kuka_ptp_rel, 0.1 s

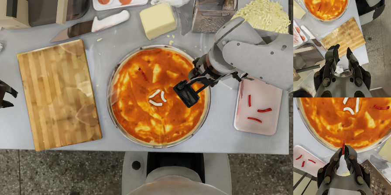R joints 18 -60 -29 -94 -35 -57 24, 356 -59 73, -22 29 -93, 79 62 0, 7. L joints 97 59 -65 -93 83 -37 76, 300 409 282, -15 -41 -90, -94 34 0, 20. Camera 302 11 833, -1 11 -99, 0 -99 -11

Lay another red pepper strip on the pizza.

R: PTP_REL {A1 0.67, A2 -3.98, A3 -1.80, A4 2.67, A5 -2.72, A6 -0.12, A7 -4.86}
R: GRIP(0.0)
L: GRIP(20.9)
